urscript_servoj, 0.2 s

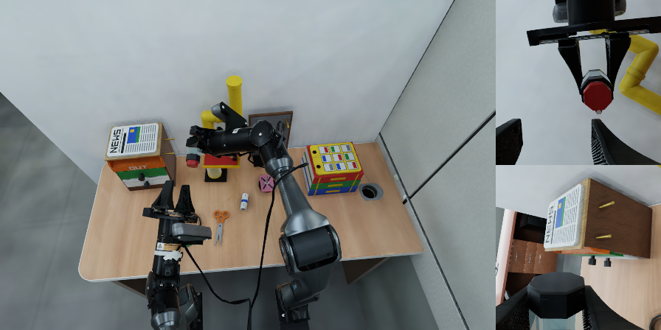R joints 9 89 -82 58 58 -2, 357 85 317, 36 80 -48, 12 -54 -83, 36. L joints 16 33 -6 36 -48 29, 232 127 310, 94 -16 31, 20 -48 -86, 53. Camera -118 -34 916, 55 -2 -83, -7 -100 -2
servoj([0.1563, 1.5579, -1.4276, 1.0043, 1.0134, -0.0340]) # right
rq_move(163) # right
servoj([0.2865, 0.5765, -0.1034, 0.6266, -0.8432, 0.5013]) # left
rq_move(120) # left

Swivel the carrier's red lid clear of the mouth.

servoj([0.1500, 1.5575, -1.4559, 1.0395, 1.0216, 0.0029]) # right
rq_move(255) # right
servoj([0.2768, 0.6927, -0.1529, 0.6559, -0.9109, 0.5053]) # left
rq_move(119) # left
